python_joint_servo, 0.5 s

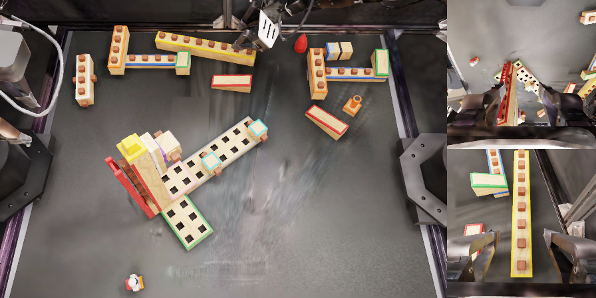R joints -45 24 13 62 26 -83, 332 -26 80, 14 71 -69, 98 -21 -1, 54. L joints -10 -46 31 4 85 -13, -12 285 284, 0 -31 -95, 100 1 -1, 49. Camera -254 2 729, 41 0 -91, 1 -100 0
right.servo_j([-0.793, 0.412, 0.220, 1.087, 0.456, -1.454])
right.gripper.move(0.054)
left.servo_j([-0.175, -0.796, 0.549, 0.073, 1.491, -0.222])
left.gripper.move(0.049)

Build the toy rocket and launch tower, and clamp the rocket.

right.servo_j([-0.751, 0.557, 0.111, 1.106, 0.409, -1.447])
